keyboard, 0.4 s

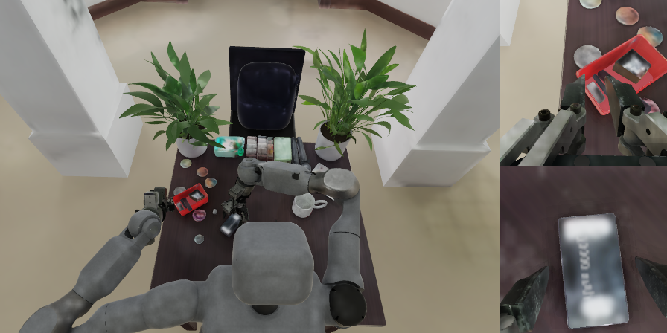R -59 1253 544, -26 91 -32, -80 -2 60, 79. L -310 1117 589, 1 70 71, 100 0 -1, 19. Camera 1286, 2 83 56, 100 -2 0

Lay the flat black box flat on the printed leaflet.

R> f9
